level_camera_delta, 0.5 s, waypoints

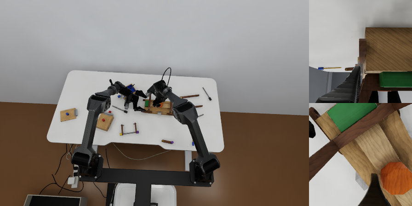R 66 1106 580, 1 100 1, 65 -1 76, 54. L -45 1134 591, 76 64 -6, 8 0 100, 99. Camera 1200, 2 89 46, 100 -2 0

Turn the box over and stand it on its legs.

R568413448502521500501 L473417499557548503501
